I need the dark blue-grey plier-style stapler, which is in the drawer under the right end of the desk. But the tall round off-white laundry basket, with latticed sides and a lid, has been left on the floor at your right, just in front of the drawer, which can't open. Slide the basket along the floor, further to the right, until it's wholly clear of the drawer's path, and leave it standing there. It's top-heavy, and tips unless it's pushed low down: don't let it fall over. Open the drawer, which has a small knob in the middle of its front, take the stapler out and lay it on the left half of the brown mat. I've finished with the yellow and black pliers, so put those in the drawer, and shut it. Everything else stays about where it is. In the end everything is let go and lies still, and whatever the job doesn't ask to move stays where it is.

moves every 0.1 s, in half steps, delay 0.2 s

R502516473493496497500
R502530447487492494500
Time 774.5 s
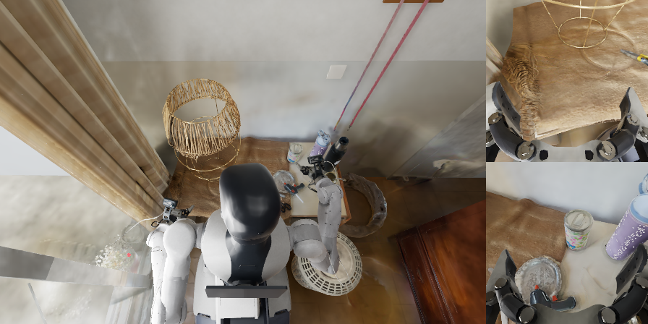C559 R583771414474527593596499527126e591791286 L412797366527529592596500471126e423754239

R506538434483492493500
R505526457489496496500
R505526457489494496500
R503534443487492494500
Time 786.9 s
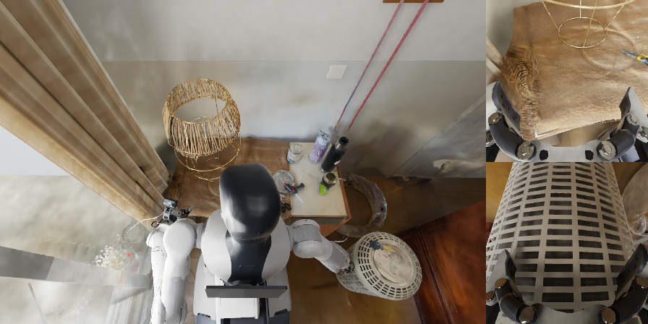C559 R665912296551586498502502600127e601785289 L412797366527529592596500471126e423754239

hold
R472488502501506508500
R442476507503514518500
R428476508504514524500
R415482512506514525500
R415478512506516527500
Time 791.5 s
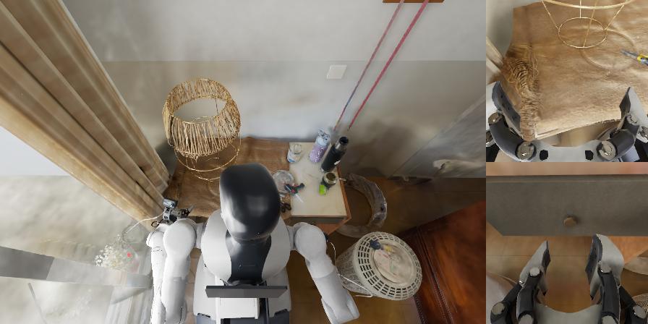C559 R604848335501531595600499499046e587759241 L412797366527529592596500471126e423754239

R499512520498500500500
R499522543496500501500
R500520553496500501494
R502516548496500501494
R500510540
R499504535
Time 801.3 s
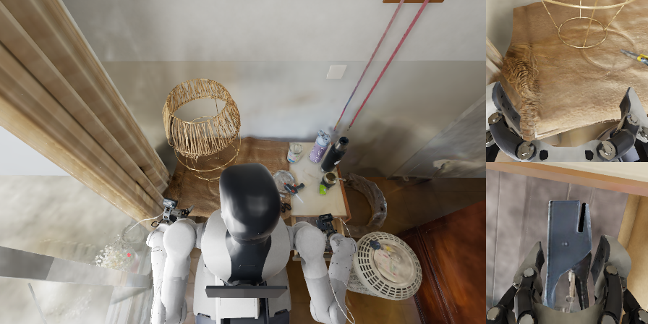C559 R612842337491582556599500517061e577763239 L412797366527529592596500471126e423754239

R500502500500500500460
R500502500500500500460
R500486500
R500472500
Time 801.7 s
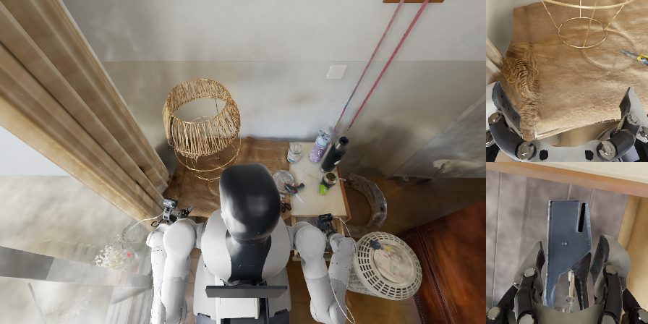C559 R612842337491582556599500517060e577763239 L412797366527529592596500471126e423754239

R497446505502496500490
R493430505502492500490
R487416510504486499490
R484410513504480497490e509478492
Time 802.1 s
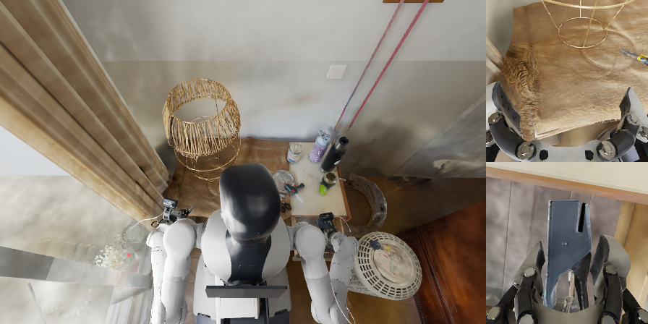C559 R611836337489582556598501518060e577760238 L412797366527529592596500471126e423754239

R491444509502486498490e502494498
R501478506
hold
hold
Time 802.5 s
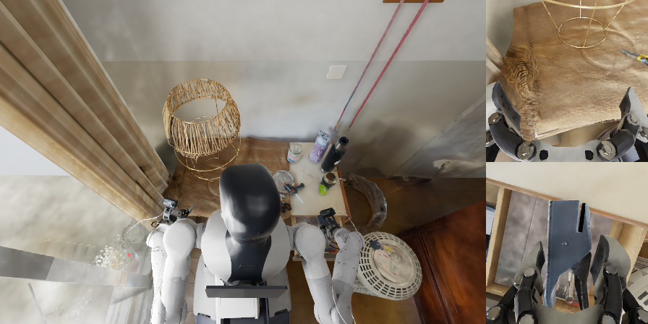C559 R609823339484581556596500527060e579757236 L412797366527529592596500471126e423754239

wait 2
R474494516500496500490
R449490533500492500490
R430486542500488500490
R450490528500490500490e496526511
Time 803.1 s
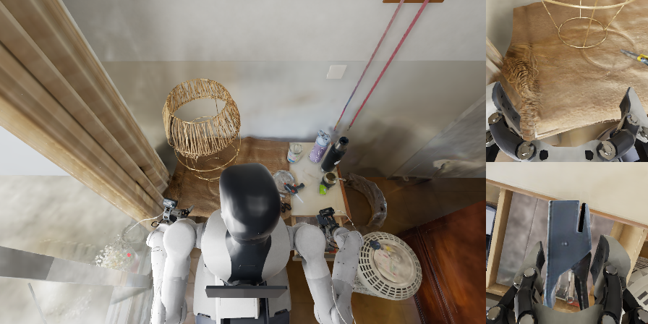C559 R606822340484582555596500528060e579757237 L412797366527529592596500471126e423754239

R452490526500490502490e496530513
R443490534502490502490
R429486540502486502490
R450490526500490502490
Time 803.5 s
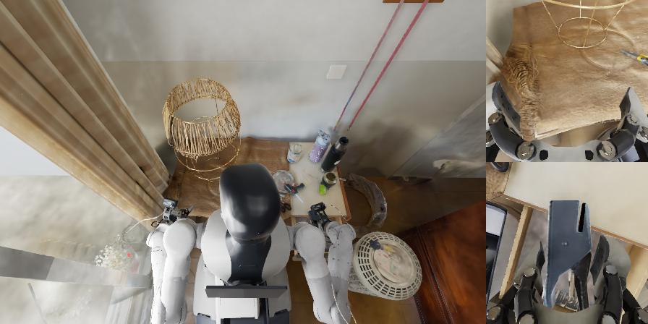C559 R596820346480582554594501534060e580761239 L412797366527529592596500471126e423754239

R449492524501488506490
R439494526499484508490
R426490532502480510490
R449492522501486506490e520520523
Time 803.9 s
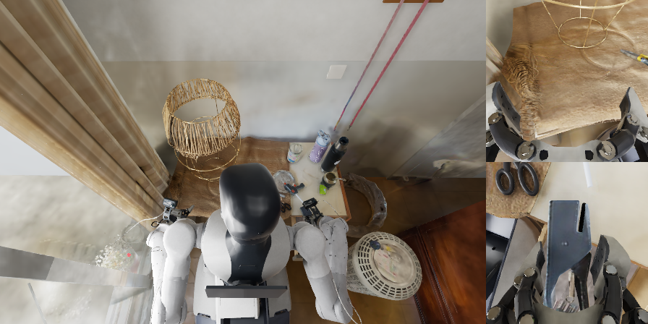C559 R585819352473581552591503542060e583764242 L412797366527529592596500471126e423754239

R449494520501486508490
R437494522502484510490
R427494526502480510490
R448496516501486508490
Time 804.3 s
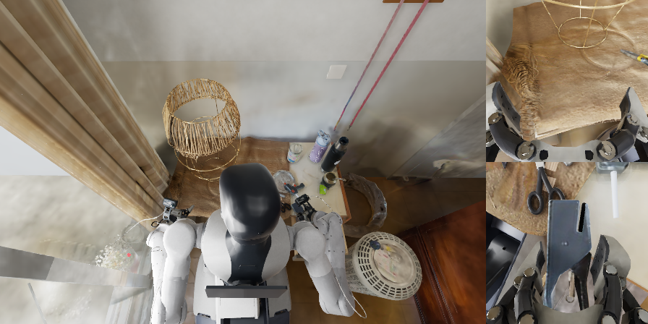C559 R575818356465580549586507550060e588767246 L412797366527529592596500471126e423754239

R448496515501488506490
R436498516501486506490
R422496521503482508490
R445496513501486506490
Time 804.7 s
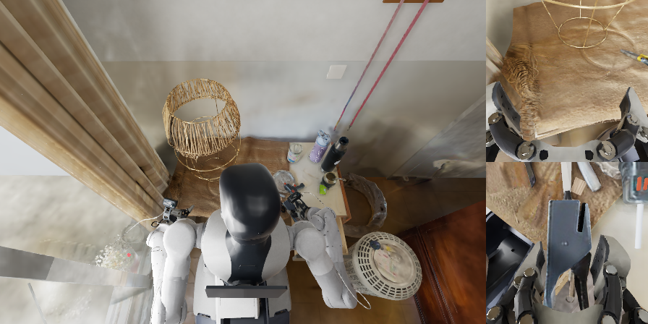C559 R562817361455577545580512559060e593770252 L412797366527529592596500471126e423754239

R447498511501488504490
R437502512503488504490
R423500512503484504490
R444498507503488504490
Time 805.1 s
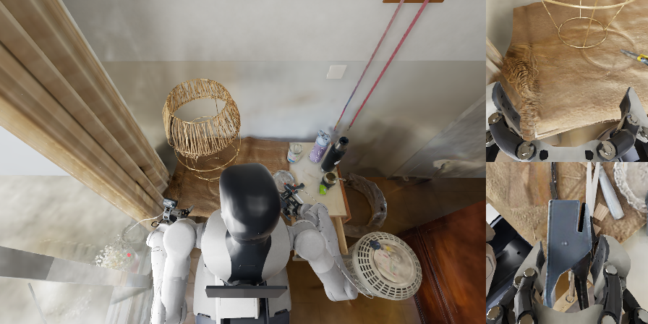C559 R550817364448575542573514567060e597774259 L412797366527529592596500471126e423754239

R444498507502490502490
R435500509502490500490
R421498511502488500490
R442498507502490500490
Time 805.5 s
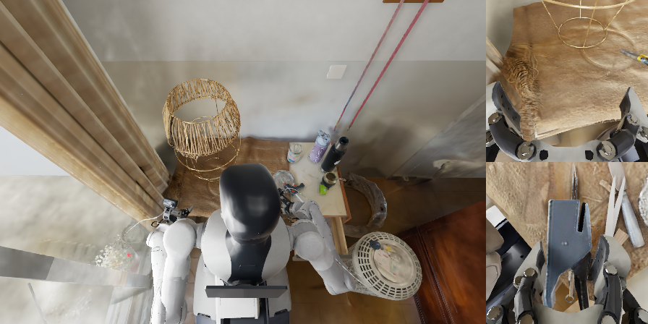C559 R538817366444574539568514572060e598778266 L412797366527529592596500471126e423754239

R442498507503492495490
R436502508503492491490
R418496507503490493490
R442494507501494496490
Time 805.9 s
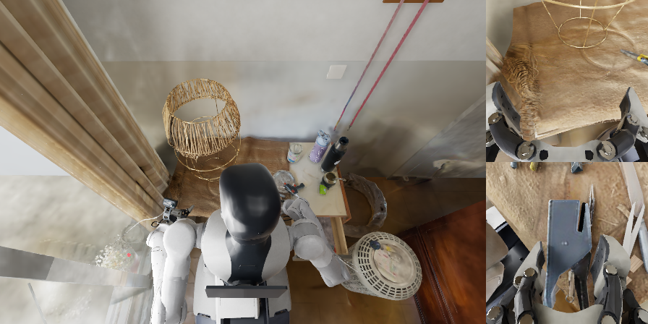C559 R527818367445575536564510576060e596784275 L412797366527529592596500471126e423754239

R440496508501494494490e486524561
R435500511502494488490e478528576
R420498509502490488490
R440496506501492494490
